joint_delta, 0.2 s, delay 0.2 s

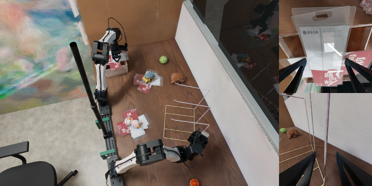R joints -4 126 72 42 -42 -7, 568 -175 149, 78 61 -16, 62 -79 -2, 50. L joints 62 117 99 -73 0 66, 172 592 121, -1 -1 -100, -5 -100 1, 91. Camera 101 -458 1240, 13 51 -85, 97 -24 0

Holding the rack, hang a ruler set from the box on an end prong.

R500500500498500501499 L502505498500500495500
